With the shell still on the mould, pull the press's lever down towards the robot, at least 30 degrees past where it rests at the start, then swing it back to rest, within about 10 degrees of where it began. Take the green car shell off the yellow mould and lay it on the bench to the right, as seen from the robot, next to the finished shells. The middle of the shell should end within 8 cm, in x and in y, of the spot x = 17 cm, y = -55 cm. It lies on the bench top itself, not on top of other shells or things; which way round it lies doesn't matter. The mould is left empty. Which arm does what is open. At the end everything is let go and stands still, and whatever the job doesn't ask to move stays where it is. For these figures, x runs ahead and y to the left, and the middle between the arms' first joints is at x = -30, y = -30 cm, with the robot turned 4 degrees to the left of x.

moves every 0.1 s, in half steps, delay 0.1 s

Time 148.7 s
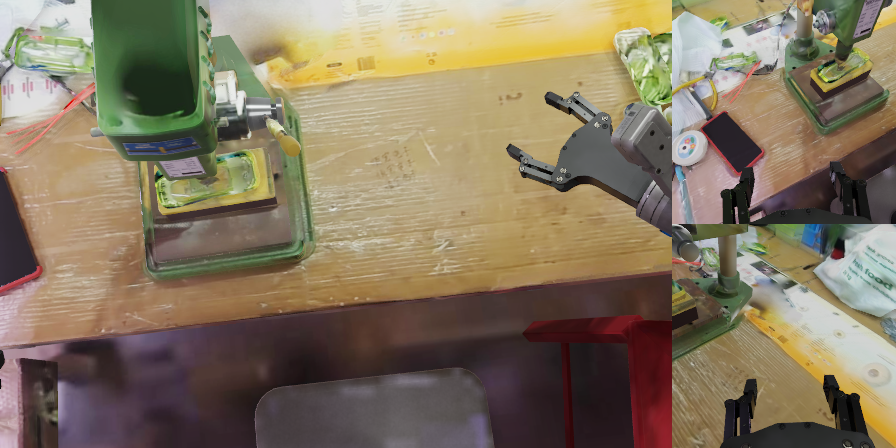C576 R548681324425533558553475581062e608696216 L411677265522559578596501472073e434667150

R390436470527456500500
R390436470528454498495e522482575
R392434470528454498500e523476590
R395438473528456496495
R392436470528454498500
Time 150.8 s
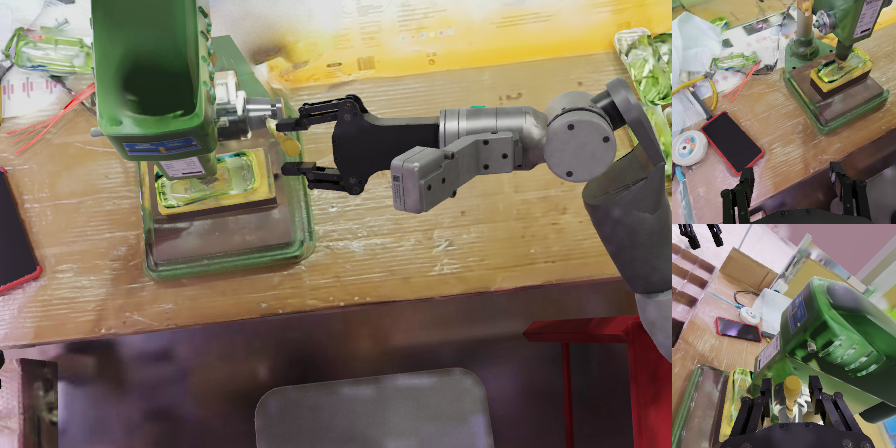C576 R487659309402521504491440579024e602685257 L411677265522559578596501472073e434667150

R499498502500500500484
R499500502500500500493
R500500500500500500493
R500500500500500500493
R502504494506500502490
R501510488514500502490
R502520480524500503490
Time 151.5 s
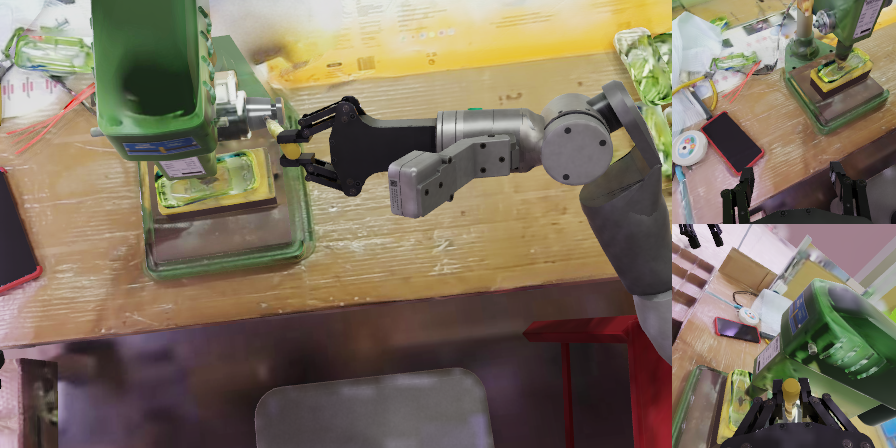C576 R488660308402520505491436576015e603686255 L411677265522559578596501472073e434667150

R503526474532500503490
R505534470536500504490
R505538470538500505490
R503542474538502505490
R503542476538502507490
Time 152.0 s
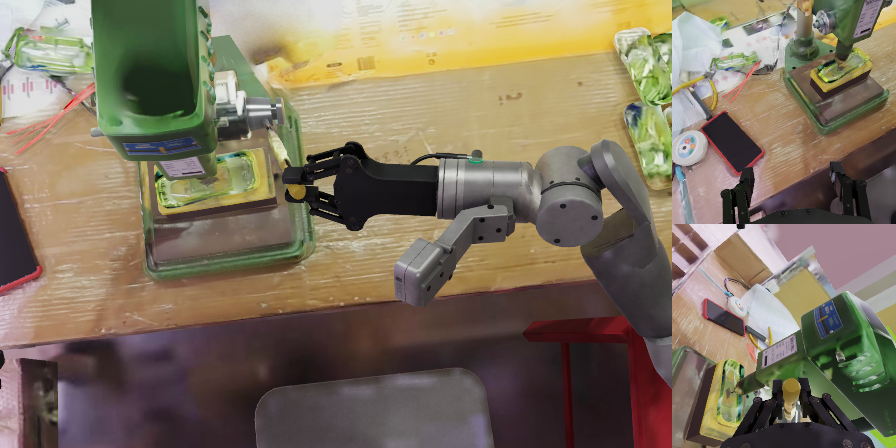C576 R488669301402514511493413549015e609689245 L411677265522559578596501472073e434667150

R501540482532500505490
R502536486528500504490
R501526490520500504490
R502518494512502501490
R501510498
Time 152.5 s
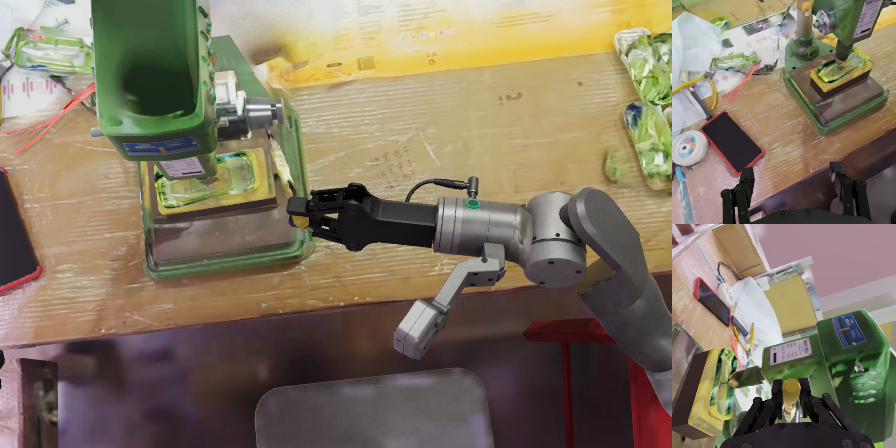C576 R489676298401507513497404527015e612691238 L411677265522559578596501472073e434667150

hold
hold
hold
R501492502494500500490
R500486506485500500490
R499474510476500497490
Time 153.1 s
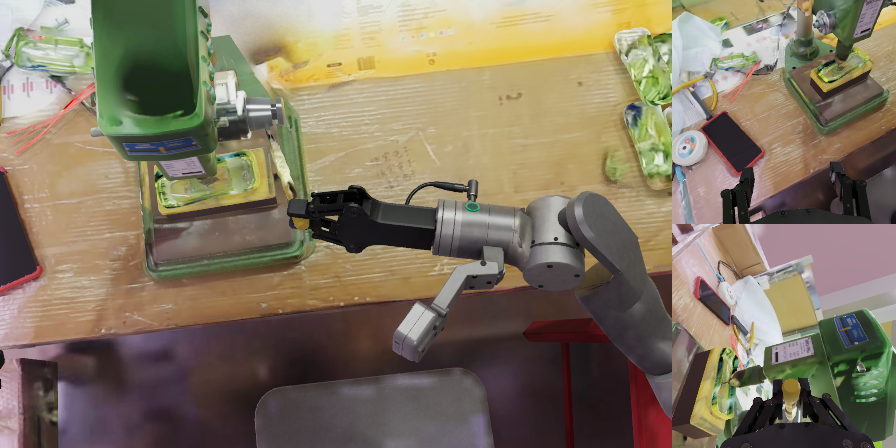C576 R489675298401508513497405532015e611691239 L411677265522559578596501472073e434667150

R498466514470500495490
R498462520466500494490
R497458524462500495490
R498460529462500495490
R497462530462498495490
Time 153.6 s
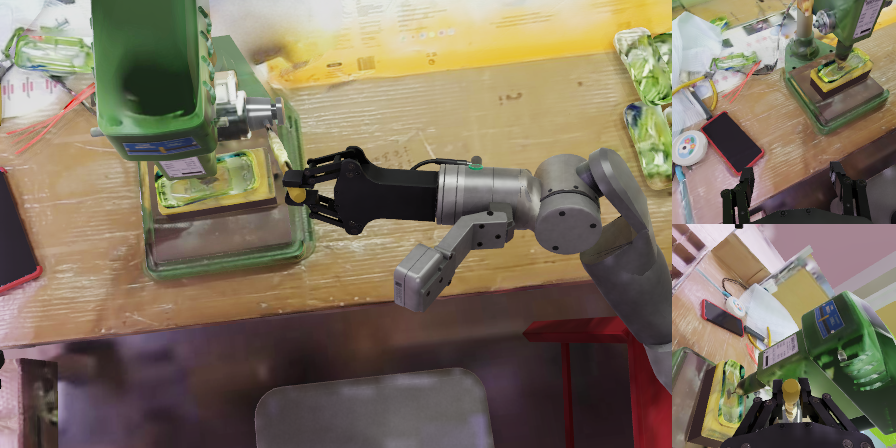C576 R488665303402515509494422562015e607689248 L411677265522559578596501472073e434667150

R497468530466498494490
R498474529472500496490
R498482522480500496490
R499488516486500498490
R500494508492500498490
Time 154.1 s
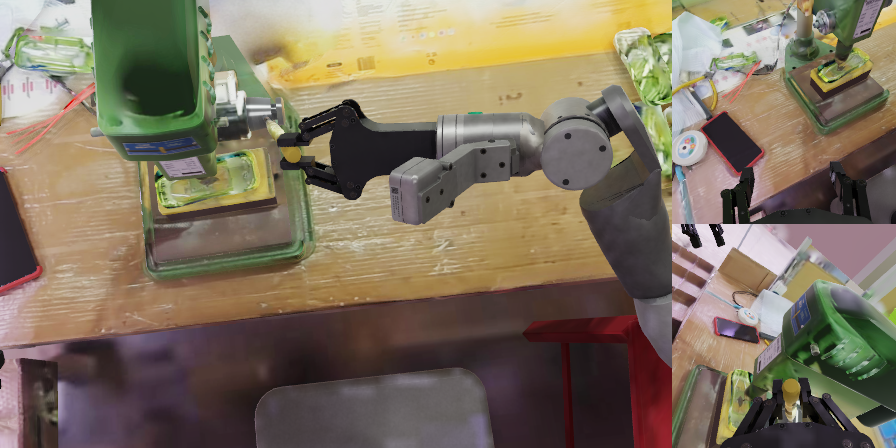C576 R487659309402520504491439578015e602686256 L411677265522559578596501472073e434667150

hold
hold
hold
hold
R500500500500500500514
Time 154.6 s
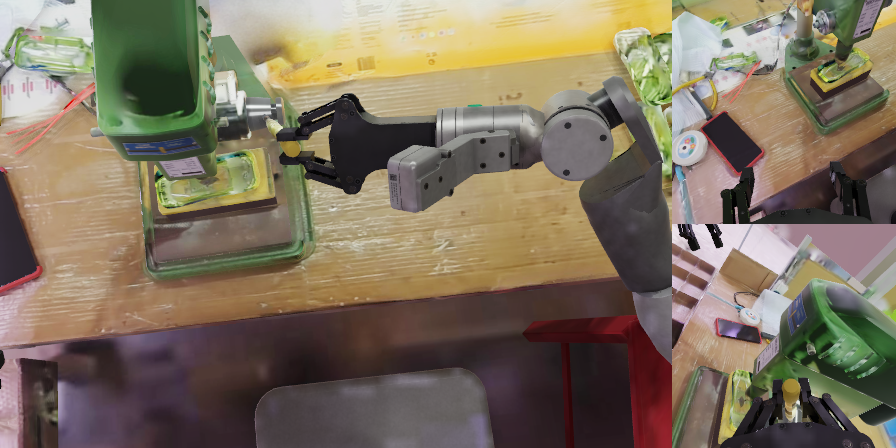C576 R487659309402521504490440579015e601685257 L411677265522559578596501472073e434667150

R500500500500500500514
R500500500500500500511
hold
hold
hold
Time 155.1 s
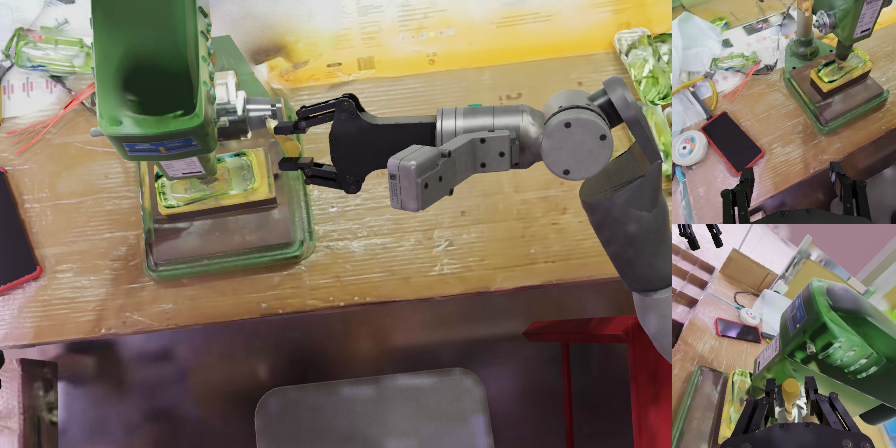C576 R487659309402521504490440579027e602685257 L411677265522559578596501472073e434667150

hold
R513498500500500500505
R525496499500500500505
R550496500498500499512
R566498501496500501510
R550528513486500498514
R529560521474500497509e524490495
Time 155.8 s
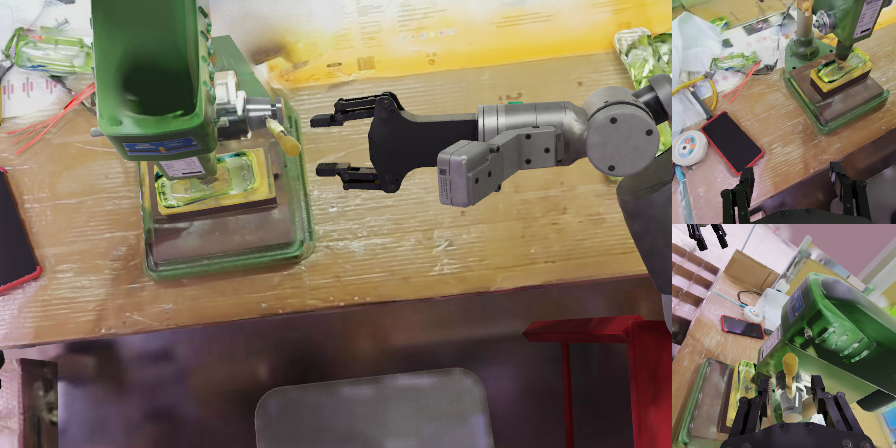C576 R498660310402521502490444582044e607685255 L411677265522559578596501472073e434667150

R512594531462498495513e511492505
R503618540455498491509
R496622541452496492514
R494620540452496492510
R482616534456498493512e462488537
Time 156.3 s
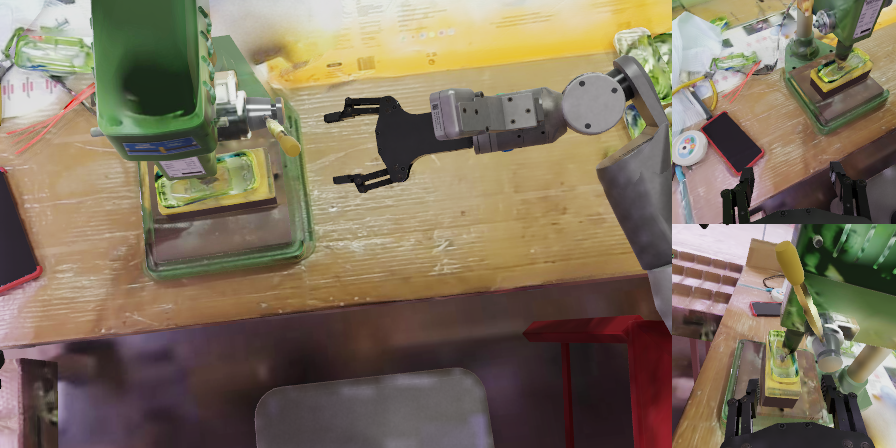C576 R499688319404526490484481597064e604684258 L411677265522559578596501472073e434667150

R469610528460498494508e452484542
R450586513476498495505
R432556499490500497500
R442530493
R462516493
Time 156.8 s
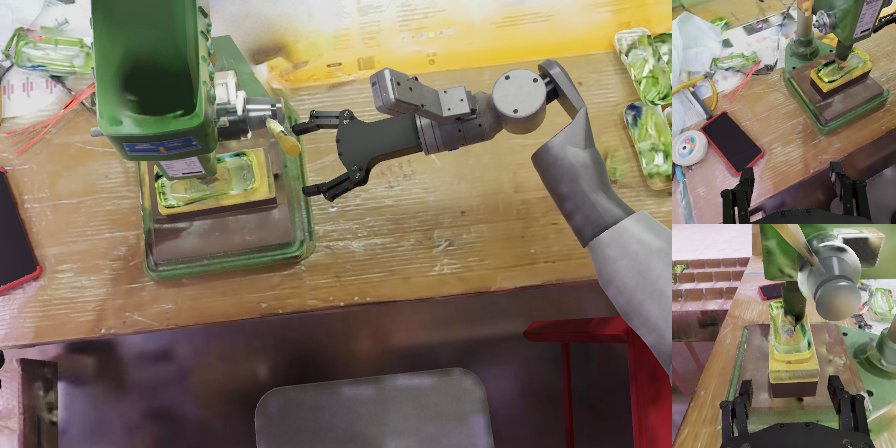C576 R487707321405526484483500599071e593683264 L411677265522559578596501472073e434667150

R484506499e497492510
R494502498e504492507
R502504501
hold
hold
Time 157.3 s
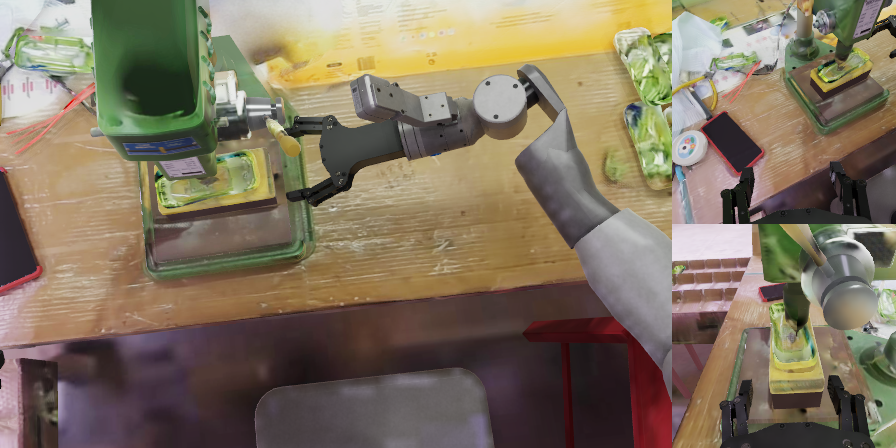C576 R485708320405526484483500599071e590682266 L411677265522559578596501472073e434667150

hold
R491504504500496500500
R482506503500494500500
R458508502500492500500
R444514500500490500500
R445512494500492500500
R456510493e473482515
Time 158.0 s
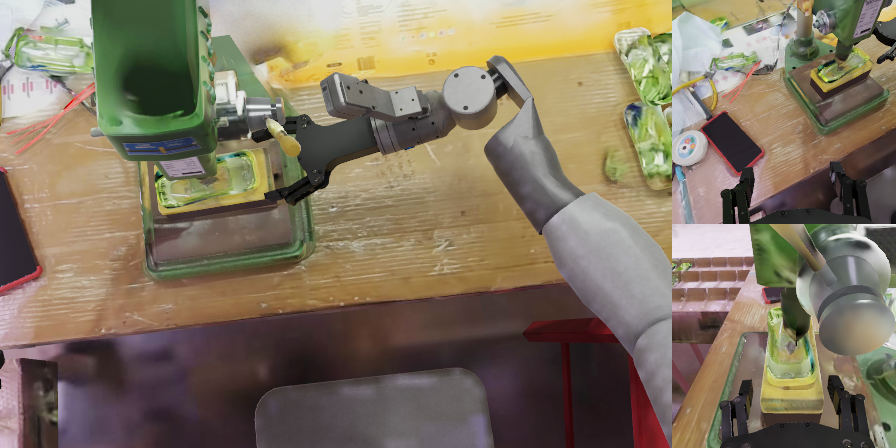C576 R475711321406526478477500597071e581679269 L411677265522559578596501472073e434667150

R469508493e488486511
R477510493
R487504496500500500463
R494500498499500502463
R498500499500500500475
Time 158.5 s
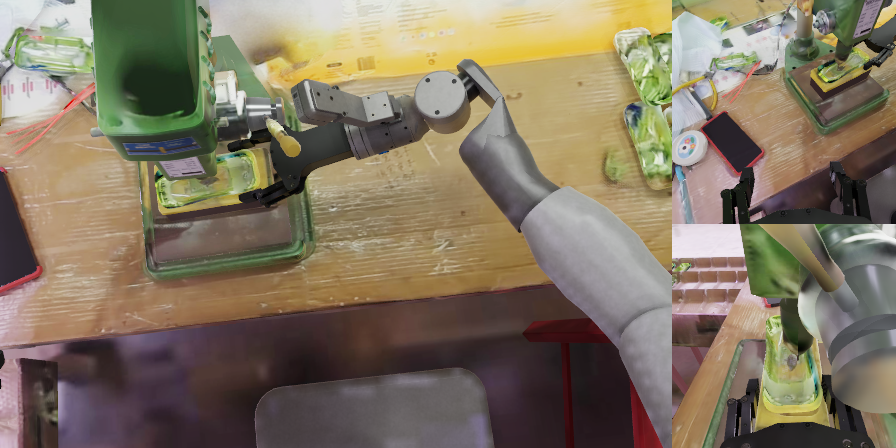C576 R470712320406526478477500597048e577677271 L411677265522559578596501472073e434667150

R498500499500500500488
R501500498500500500487
R500500500500500500487
R500496500
R500494500
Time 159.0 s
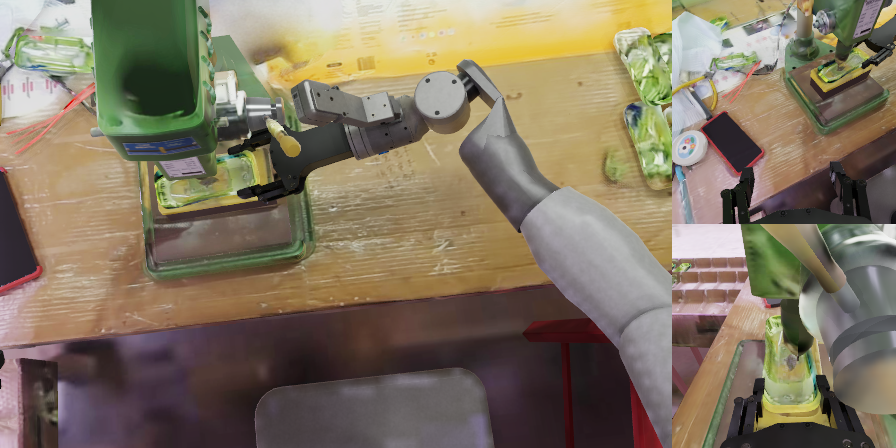C576 R470712319406526477477500597048e577677271 L411677265522559578596501472073e434667150

R500494500
hold
hold
hold
R513498504
R527498508
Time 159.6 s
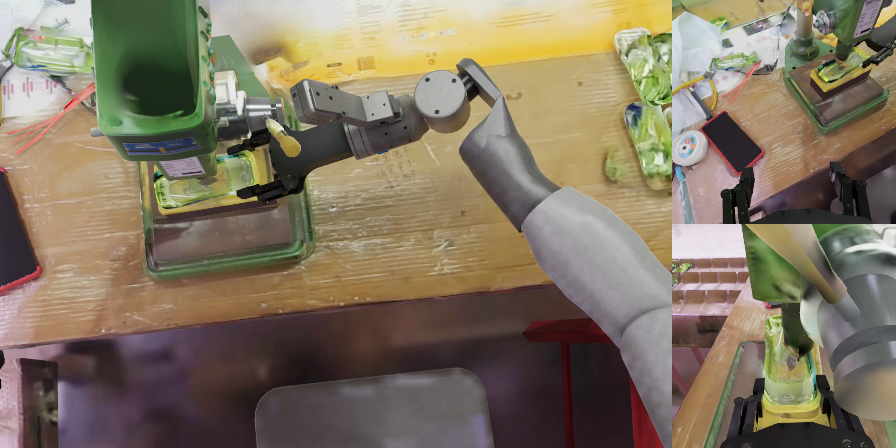C576 R471711320406526478477499597048e580677271 L411677265522559578596501472073e434667150

R557500513
R578500517
R593502523
R593500523
R598502522500504500490e565488498
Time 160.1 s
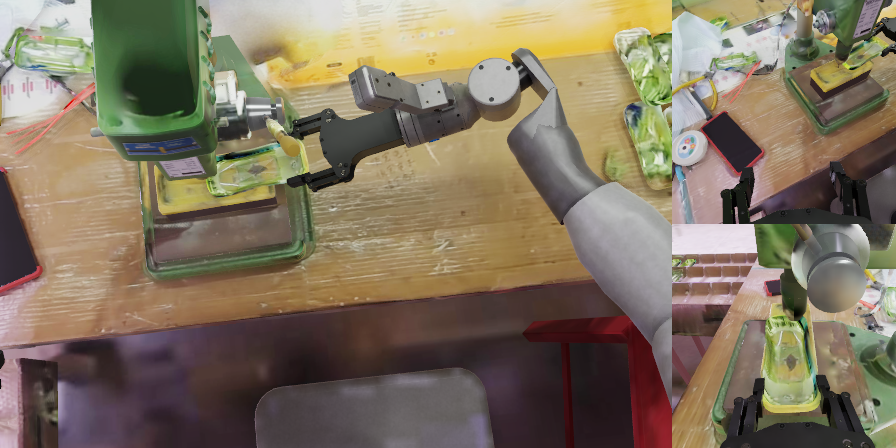C576 R490711324406526477476500597048e591677269 L411677265522559578596501472073e434667150

R600504521500508500490e573488492
R611514512501522498490
R614516502500534500490
R616526488499542498490
R611524483498548499490
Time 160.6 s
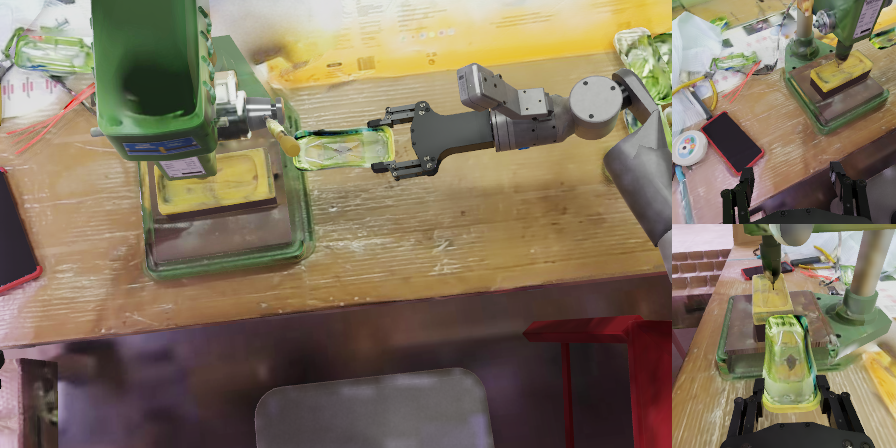C576 R518713329403526502502499600048e614676257 L411677265522559578596501472073e434667150

R611526476498550499490
R611530476498550499490
R609526476498548499490
R609528478498548499490
R609528478498548499490e546464407
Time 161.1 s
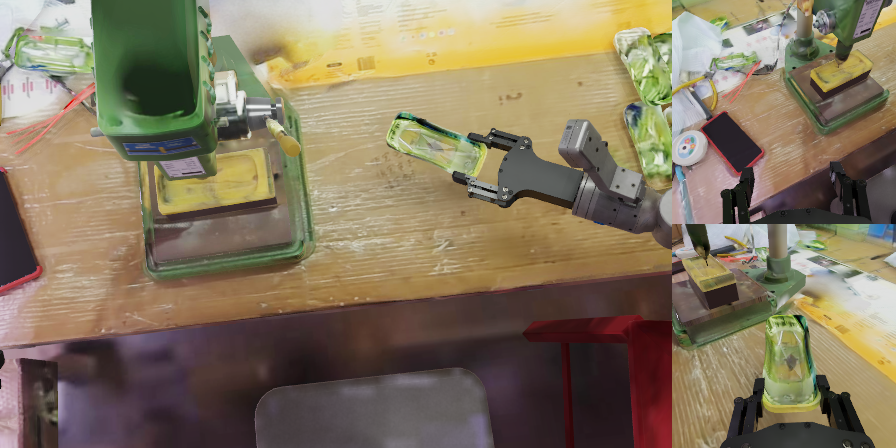C576 R547718327415525546548499588048e637671231 L411677265522559578596501472073e434667150

R609530476496548499490e536464415
R609528478496550501490
R609528478498550501490
R600536479498544499490
R593544481496538499490
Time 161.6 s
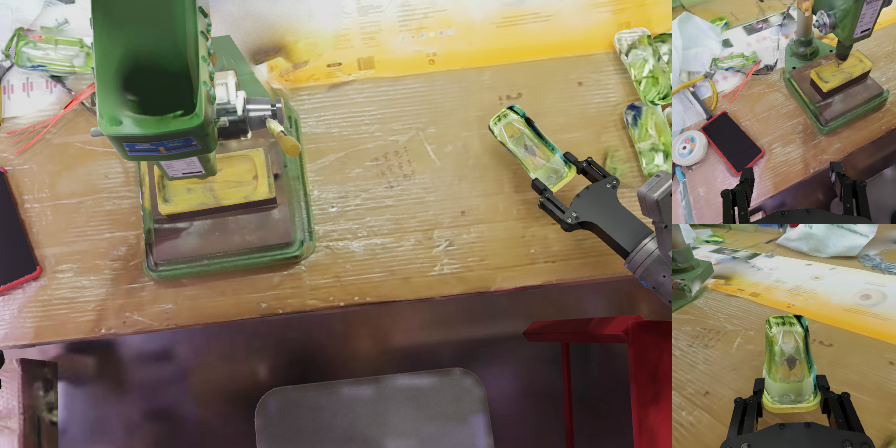C576 R576724324444525579582499558048e644664214 L411677265522559578596501472073e434667150

R564548488498520501490
R537554494e480534482
R517540499e481532488
R508520502
R499506504
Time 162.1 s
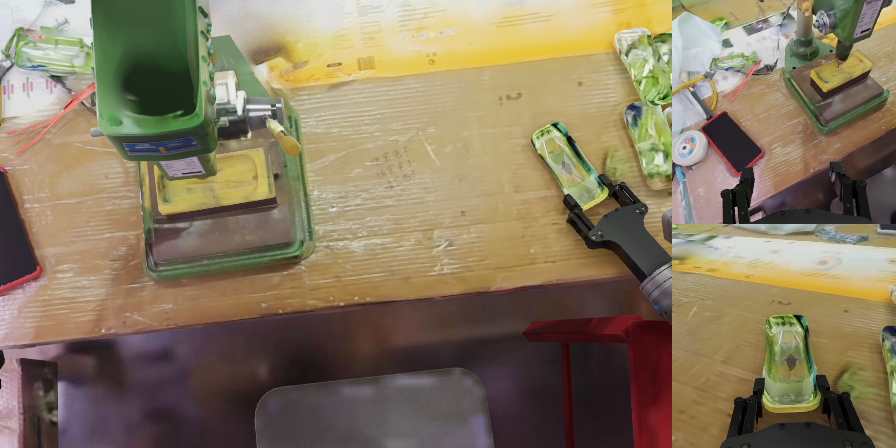C576 R585734322452526584587500550048e642666210 L411677265522559578596501472073e434667150

hold
hold
hold
hold
R499502498500500500516
R499502498500500500516
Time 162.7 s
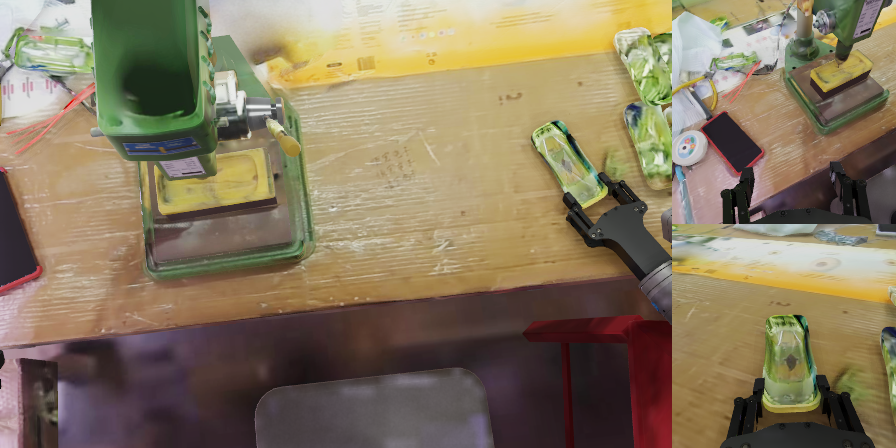C576 R585735323451526584587500550050e642667210 L411677265522559578596501472073e434667150

R501500498500502500512
hold
hold
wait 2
R503490497
R507482492
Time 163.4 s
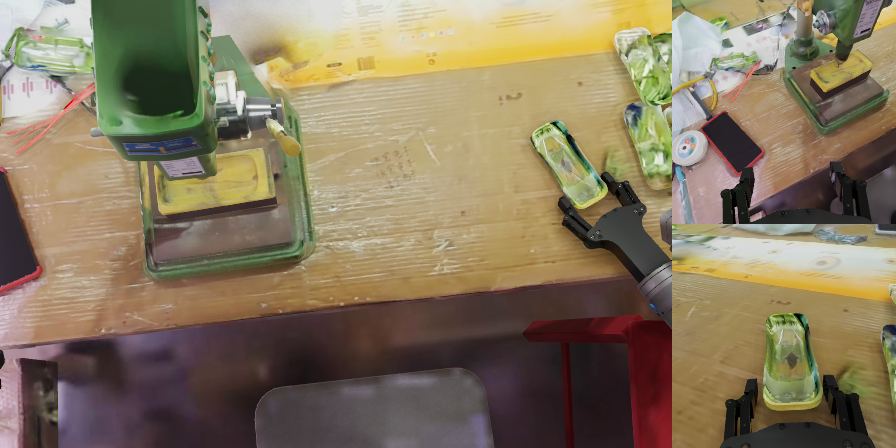C576 R585734322452526584587500549062e643664209 L411677265522559578596501472073e434667150

R515460477
R520442466
R521438458
R520444454
R513464462
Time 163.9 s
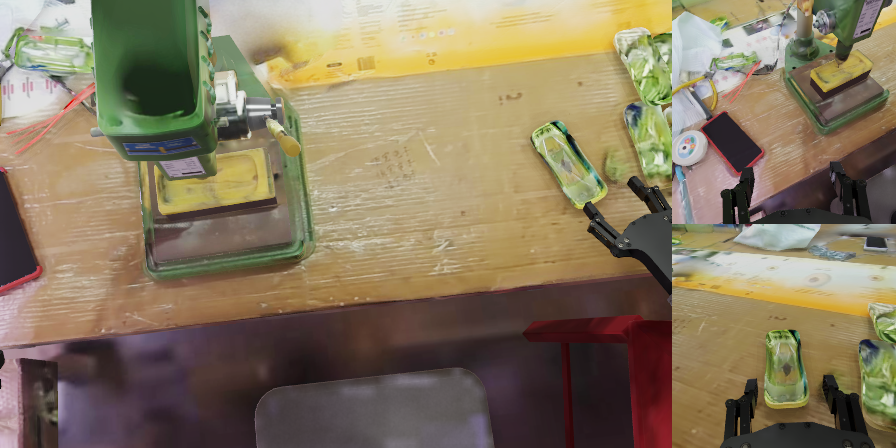C576 R591719315453524585588500548062e649650210 L411677265522559578596501472073e434667150

R504482472
R502494486e504478501
R498502493e499500489
hold
hold
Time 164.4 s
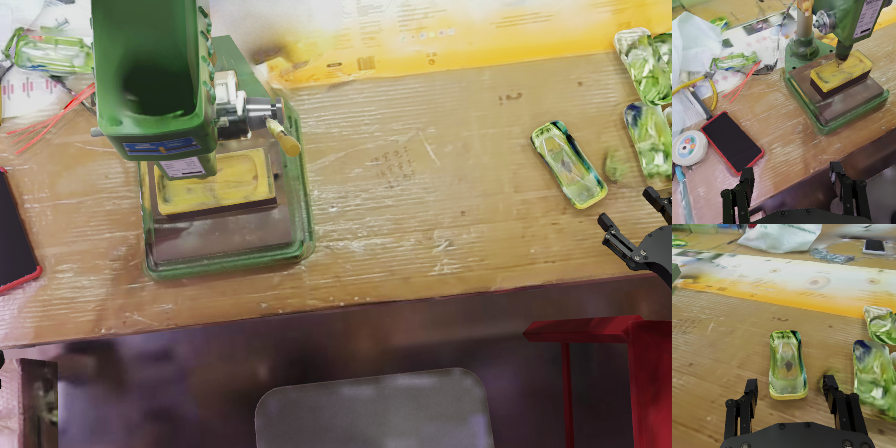C576 R591717312452526584587500549062e652640213 L411677265522559578596501472073e434667150

hold
hold
hold
hold
hold
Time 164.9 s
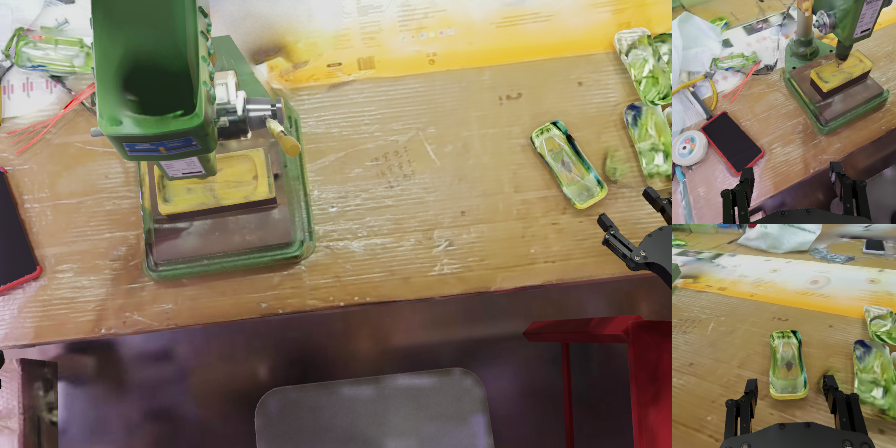C576 R591717312452526584587500549062e652640212 L411677265522559578596501472073e434667150

hold
hold
hold
hold
hold
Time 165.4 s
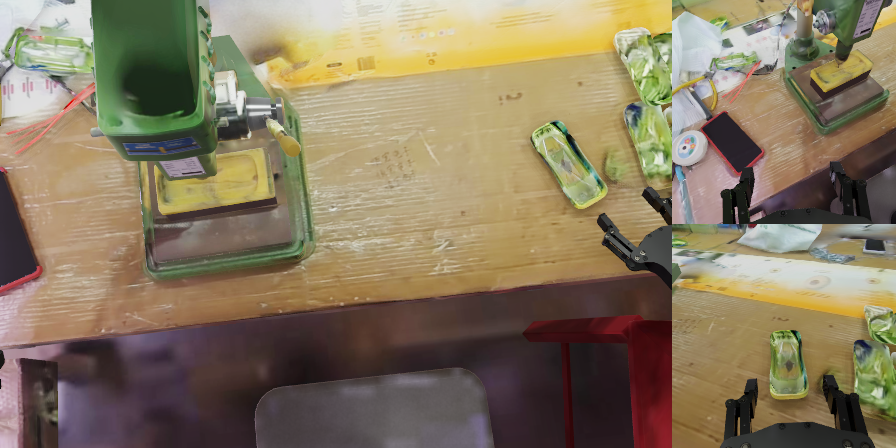C576 R591717312452526584587500549062e652640212 L411677265522559578596501472073e434667150

hold
hold
hold
hold
hold
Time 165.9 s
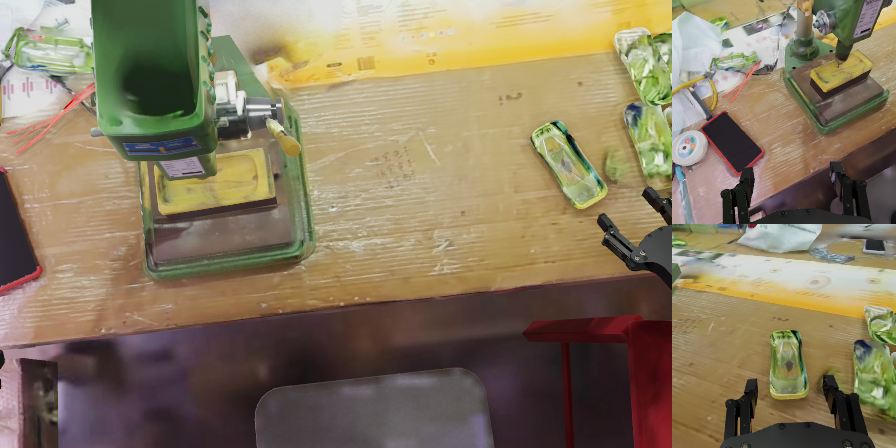C576 R591717312452526584587500549062e652640212 L411677265522559578596501472073e434667150

done
